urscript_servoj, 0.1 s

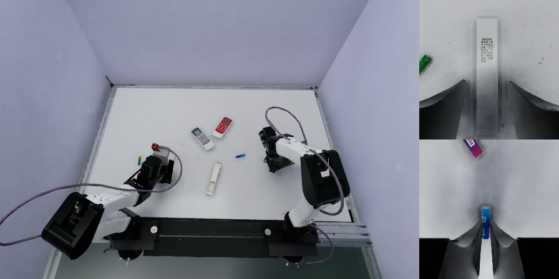R joints 15 97 52 -46 27 90, 266 -282 17, 10 -44 -89, -97 -25 1, 9. L joints -28 67 11 18 -10 -8, 251 204 22, 76 -20 -62, -25 -97 0, 54. Camera -148 0 962, 51 1 -86, 2 -100 0
servoj([0.2554, 1.6867, 0.9105, -0.8103, 0.4653, 1.5752]) # right
rq_move(230) # right
servoj([-0.4868, 1.1613, 0.1863, 0.3085, -0.1676, -0.1455]) # left
rq_move(110) # left

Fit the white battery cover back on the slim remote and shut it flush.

rq_move(255) # right
servoj([-0.4848, 1.1742, 0.1726, 0.3372, -0.1607, -0.1450]) # left
